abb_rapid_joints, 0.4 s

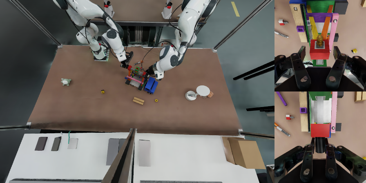R joints 53 -5 -4 -127 6 133 -19, 352 -91 283, 4 19 -98, 91 -41 -4, 24. L joints -54 8 21 -113 -40 119 -79, 439 96 289, -20 -45 -87, 91 -42 1, 61. Camera 877 25 1053, -31 0 -95, -2 100 0
T_ROB_R: MoveAbsJ [53.0,-5.1,-4.0,-127.2,5.9,132.8,-19.1], vmax, fine, tool0;
T_ROB_R: g_MoveTo 24.2;
T_ROB_L: MoveAbsJ [-53.8,7.5,21.3,-112.9,-40.3,119.2,-78.6], vmax, fine, tool0;
T_ROB_L: g_MoveTo 60.6;

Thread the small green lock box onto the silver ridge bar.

T_ROB_R: MoveAbsJ [52.9,-5.4,-4.1,-127.6,5.9,132.6,-19.2], vmax, fine, tool0;
T_ROB_R: g_MoveTo 0.0;
T_ROB_L: MoveAbsJ [-53.8,7.0,21.3,-112.9,-40.1,119.0,-78.7], vmax, fine, tool0;
T_ROB_L: g_MoveTo 60.7;
